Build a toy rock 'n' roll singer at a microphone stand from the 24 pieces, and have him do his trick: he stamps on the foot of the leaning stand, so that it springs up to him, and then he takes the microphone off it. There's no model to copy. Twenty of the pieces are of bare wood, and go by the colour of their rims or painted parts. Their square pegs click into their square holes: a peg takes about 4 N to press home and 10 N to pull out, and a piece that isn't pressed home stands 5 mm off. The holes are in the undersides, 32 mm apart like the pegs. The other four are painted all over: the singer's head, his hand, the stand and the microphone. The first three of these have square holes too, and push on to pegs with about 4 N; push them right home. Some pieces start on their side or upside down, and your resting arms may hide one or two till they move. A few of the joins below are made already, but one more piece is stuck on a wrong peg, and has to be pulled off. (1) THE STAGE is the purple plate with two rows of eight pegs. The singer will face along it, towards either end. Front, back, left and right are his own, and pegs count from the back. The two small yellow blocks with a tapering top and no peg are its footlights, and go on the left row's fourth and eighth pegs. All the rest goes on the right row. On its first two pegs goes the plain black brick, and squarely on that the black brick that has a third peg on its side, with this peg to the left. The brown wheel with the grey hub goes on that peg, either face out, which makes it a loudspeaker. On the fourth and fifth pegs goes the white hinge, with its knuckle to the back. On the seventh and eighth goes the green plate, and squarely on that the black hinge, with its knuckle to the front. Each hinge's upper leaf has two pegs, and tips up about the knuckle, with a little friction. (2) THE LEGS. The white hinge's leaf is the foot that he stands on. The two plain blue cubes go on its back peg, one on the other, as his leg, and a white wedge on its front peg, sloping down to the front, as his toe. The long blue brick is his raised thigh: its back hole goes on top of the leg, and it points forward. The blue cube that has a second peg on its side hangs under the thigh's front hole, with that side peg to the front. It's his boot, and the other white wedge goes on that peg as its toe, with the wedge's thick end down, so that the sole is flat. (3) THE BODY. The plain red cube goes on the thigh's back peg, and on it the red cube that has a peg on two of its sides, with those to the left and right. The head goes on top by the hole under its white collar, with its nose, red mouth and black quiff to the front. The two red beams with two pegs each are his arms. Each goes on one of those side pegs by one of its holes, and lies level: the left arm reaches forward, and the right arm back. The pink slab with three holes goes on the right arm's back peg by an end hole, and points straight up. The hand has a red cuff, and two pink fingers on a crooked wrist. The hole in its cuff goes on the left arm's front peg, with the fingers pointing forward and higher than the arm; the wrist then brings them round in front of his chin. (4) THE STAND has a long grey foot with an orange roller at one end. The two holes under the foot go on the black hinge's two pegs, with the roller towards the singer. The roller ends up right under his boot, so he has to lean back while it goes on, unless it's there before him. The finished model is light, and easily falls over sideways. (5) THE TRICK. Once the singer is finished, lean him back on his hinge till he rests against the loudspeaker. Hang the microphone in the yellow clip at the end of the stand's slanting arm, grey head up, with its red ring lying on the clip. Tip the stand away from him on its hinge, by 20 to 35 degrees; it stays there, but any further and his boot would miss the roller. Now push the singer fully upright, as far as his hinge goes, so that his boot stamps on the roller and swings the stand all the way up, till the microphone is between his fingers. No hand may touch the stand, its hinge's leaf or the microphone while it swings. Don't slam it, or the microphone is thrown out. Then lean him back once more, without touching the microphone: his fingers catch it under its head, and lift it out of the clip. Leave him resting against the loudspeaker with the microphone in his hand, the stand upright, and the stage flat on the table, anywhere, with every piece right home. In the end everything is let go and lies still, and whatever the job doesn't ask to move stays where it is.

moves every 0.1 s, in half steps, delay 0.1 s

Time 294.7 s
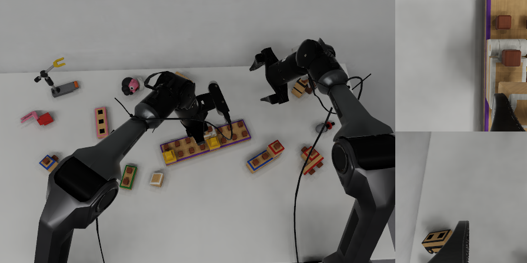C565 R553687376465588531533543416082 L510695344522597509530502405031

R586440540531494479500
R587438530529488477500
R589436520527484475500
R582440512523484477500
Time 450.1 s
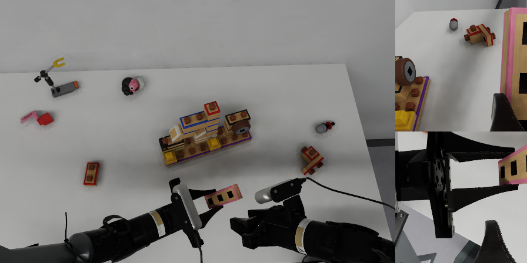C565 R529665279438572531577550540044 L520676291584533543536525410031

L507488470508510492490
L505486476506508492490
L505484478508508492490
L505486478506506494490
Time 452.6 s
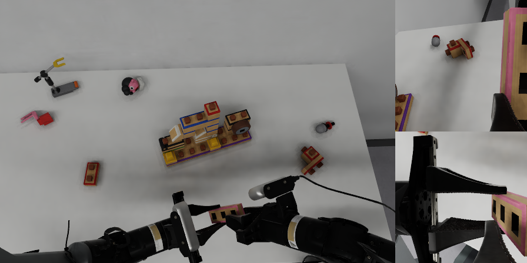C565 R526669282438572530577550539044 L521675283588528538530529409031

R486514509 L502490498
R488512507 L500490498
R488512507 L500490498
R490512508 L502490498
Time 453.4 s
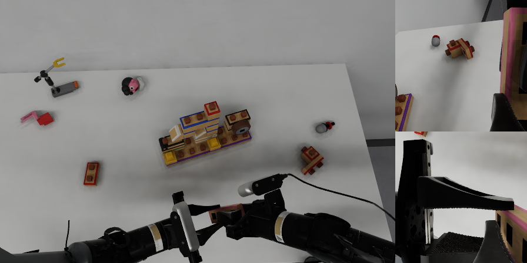C565 R523673284437572531577551539044 L521675283588528538530529409031

R500500498502498500500 L502490498
L502490498
L500490498
R498496498 L500492500
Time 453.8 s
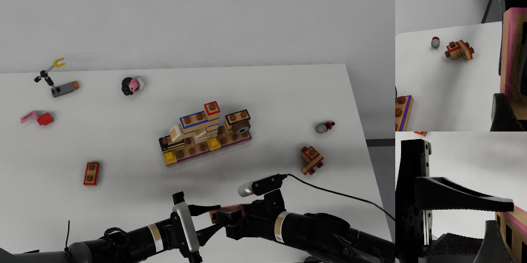C565 R523673284437572531577551539044 L521674283589527538530529409031

R498496498 L500496500
hold
hold
hold
R500498500502500500463
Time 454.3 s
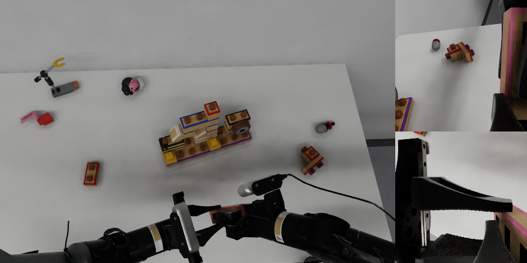C565 R523673284438572531577550539044 L521674283589526538530529409031

R500498500500500500463
R500498500500500500479
R508506502500502496493
R508506502498502496493
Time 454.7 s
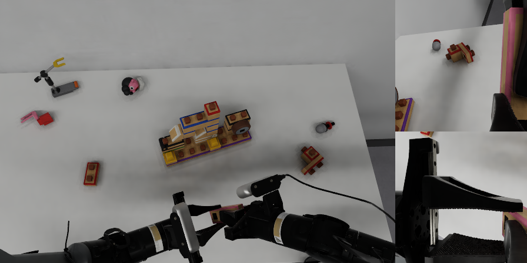C565 R521672283436570530575552541015 L521673283589526538530530409031

R508506502498502496493
R508506502
R508506502
R508506502
R508506502
R508506502
R508506502
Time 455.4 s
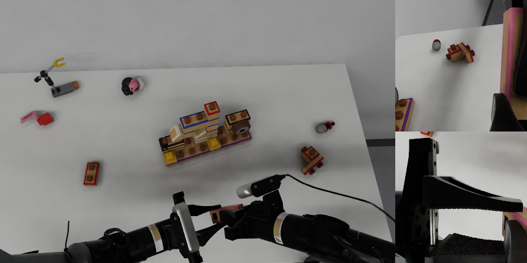C565 R521672283436570530575552541015 L521673283589526538530530409031

R508506502
R508506502
R508506502
R508506502
R508506502
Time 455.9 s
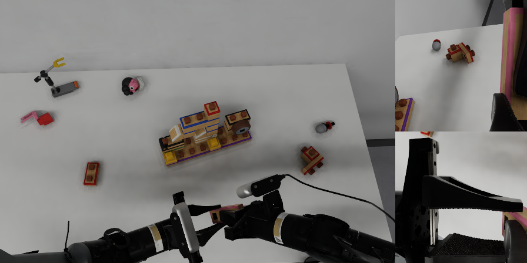C565 R521672283436570530575552541015 L521673283589526538530530409031

R508506502
R508506502
R508506502 L498500500500500500520
R508506502 L498500500500500500520
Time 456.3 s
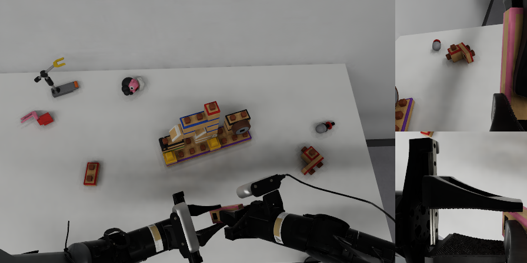C565 R522673283436571530576551540015 L521673283589526538530530409037

R504504500 L500500502500500500513
R496498498
R494496498
R494494498
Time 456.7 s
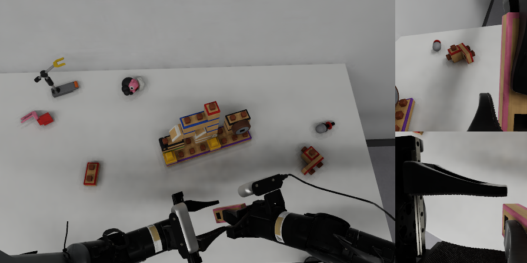C565 R523674284439573531578549539015 L521673283589526538530530409050

R494494498
R492496498 L492498496
R492496498 L482496493498500502500
R492496498 L463492484
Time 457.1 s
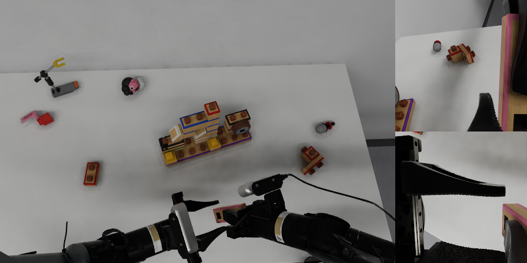C565 R523674284439573531578549539015 L520672283589525538530530409050

R492494498 L445494479
R492494498 L430504497494490508500
R492494498 L421510516490482510500
R492494498 L417516528487476511500
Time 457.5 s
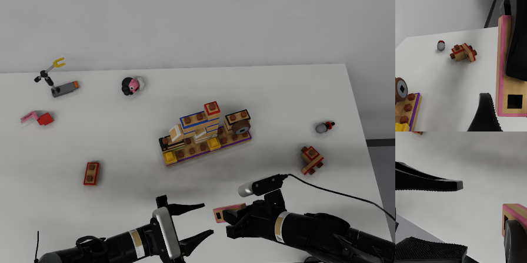C565 R523674284439573531578549539015 L510669281588525541533529410050

R492494498 L416522536483470511500
R494494498 L418528538481468513500
R494494500 L426528536481470511500
R496496500 L426532536479468513500
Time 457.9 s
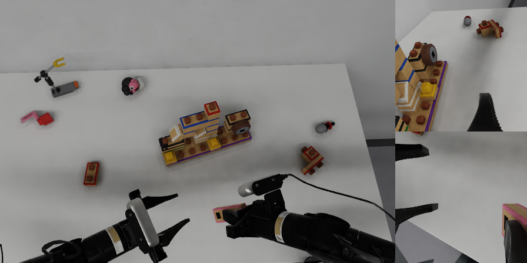C565 R523674284438572531578550539015 L497671288578532553547525415050

R496496500 L424536534477468513500
R496496500 L437534527479472513500
R496496498 L435534529479470513496
R496498498 L428532531479468515500
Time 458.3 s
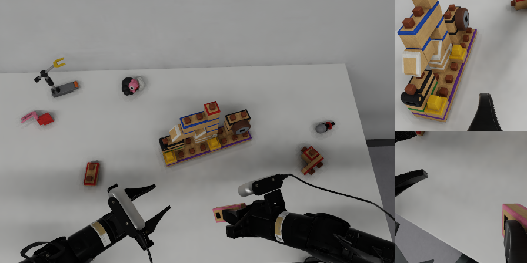C565 R523674284438572531578550539015 L486675294567542562559520422049

R496498500 L420534534475462513500
R496498500 L420534532471462513500
R496498500 L423532528469462513500
R496496498 L425532524469462513500
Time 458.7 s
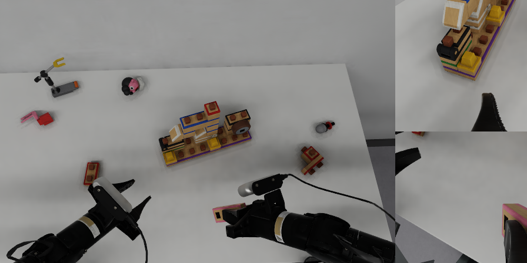C565 R523673284438572531578550539015 L472681300549555568574516434047

R496496498 L429534519467464512495
L431532515465464510495
L433530511465464510500
L433528511465464510500
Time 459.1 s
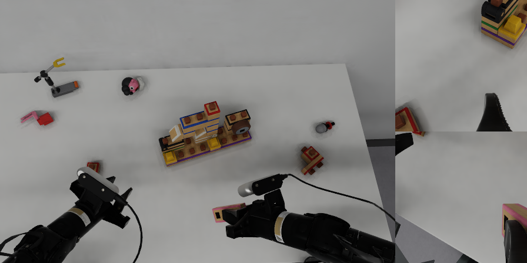C565 R523673284438572531577550539015 L461684303532567567586510449042

L435530509464464508500
L437530509462464508500
L442528507460466506500
L442526507460464504500
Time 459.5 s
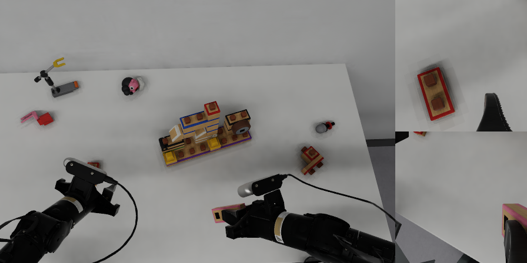C565 R523673284438572531577550539015 L450688305516580558594507465042

L444526507460464502500
L446526507460464502500
L450528508458466500500
L454528506460468500500
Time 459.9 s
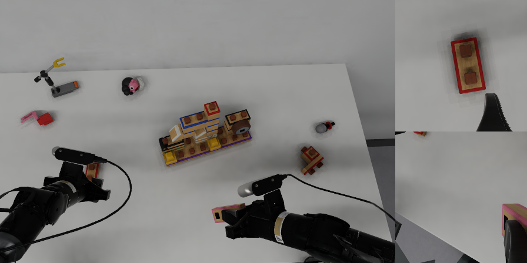C565 R523673284438572531577550539015 L440693308504591542599504483042

L468522502470476499500
L482526501480484499500
L490528504486490499500
L492528504488492497500
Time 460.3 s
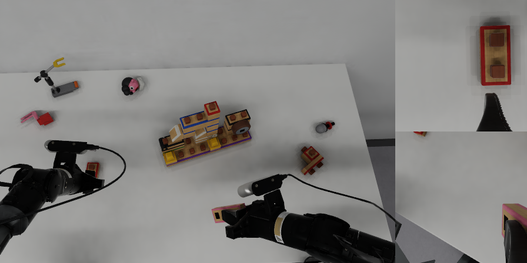C565 R523673284438572531577550539015 L436697309500595531600502493042

L494522508492494498500
L496518510494496498500
L498516510
L498516510496496500500
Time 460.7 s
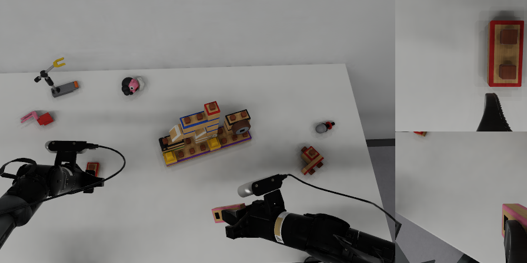C565 R523673284438572531577550539015 L435700310500596528600501496042

L498518510
L498512508
L498508506
L498504502
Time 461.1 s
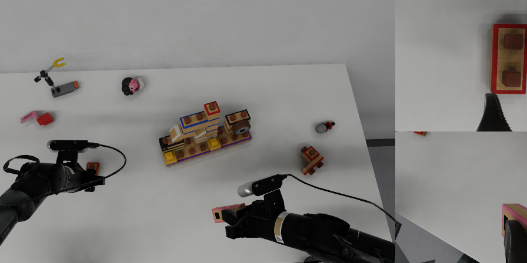C565 R523673284438572531577550539015 L434702311500596527600501497042

hold
hold
hold
hold
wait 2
